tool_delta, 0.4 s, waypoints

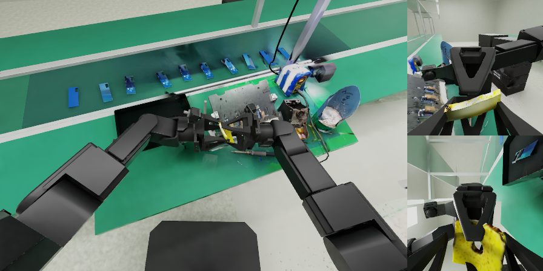R 73 460 273, -100 0 2, 0 100 0, 69. L 76 459 269, 100 0 -1, -1 0 -100, 47. Base. Camera 630, 2 87 49, 100 -3 0

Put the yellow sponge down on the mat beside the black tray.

R496498497500498498501 L500501499499499500486
